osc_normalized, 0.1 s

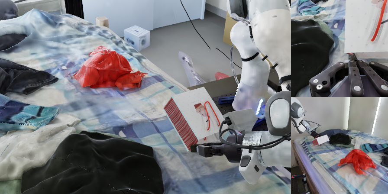R 493 335 61, 48 -75 -45, -87 -32 -38, 1. Camera 921 942 735, -33 -76 -56, -92 40 1

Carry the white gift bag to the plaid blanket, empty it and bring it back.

[-0.001, -0.001, -0.002, 0.000, 0.000, 0.000, 0.99]
